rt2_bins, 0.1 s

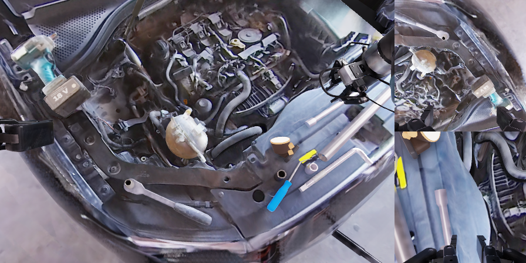R 643 -290 92, 8 15 -99, 91 38 13, 31. L 374 360 438, 50 1 -86, 0 100 1, 87. Camera 218 113 793, 39 -1 -92, 1 -100 1

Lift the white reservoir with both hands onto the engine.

0 124 140 127 132 129 123 163 128 128 128 128 128 128 0
